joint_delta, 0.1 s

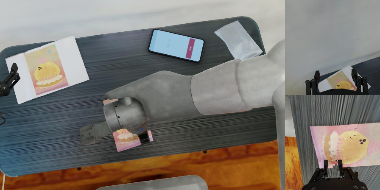R joints 98 4 -124 -95 72 60 21, 317 3 15, 1 -13 -99, 99 17 -1, 22. L joints 4 12 -30 -126 0 49 -48, 460 317 233, 93 -25 -28, -27 -96 -1, 70. Camera 144 27 964, 28 -3 -96, -12 -99 0

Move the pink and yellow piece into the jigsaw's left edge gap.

R515490483501518486490501
